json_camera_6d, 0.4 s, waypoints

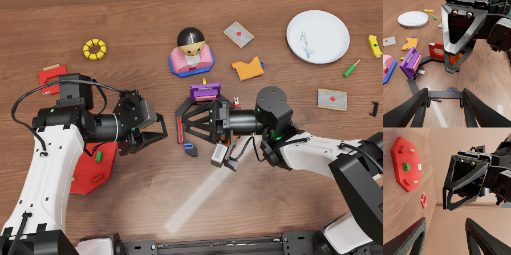R -9 -8 709, -100 1 5, -6 -36 -93, 47. L -69 -1 702, 86 -3 51, 25 90 -37, 42. Camera 850, -2 -33 -94
{"right": {"position": [-0.009, -0.008, 0.709], "rotation": [-0.006, 0.934, -0.358, -0.056, -0.358, -0.932], "gripper": 0.047}, "left": {"position": [-0.069, -0.001, 0.702], "rotation": [0.449, -0.442, -0.776, 0.252, 0.896, -0.365], "gripper": 0.042}}

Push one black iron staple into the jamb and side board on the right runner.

{"right": {"position": [-0.036, -0.005, 0.716], "rotation": [-0.027, 0.929, -0.370, 0.002, -0.370, -0.929], "gripper": 0.048}, "left": {"position": [-0.069, -0.001, 0.702], "rotation": [0.449, -0.442, -0.777, 0.252, 0.896, -0.365], "gripper": 0.000}}
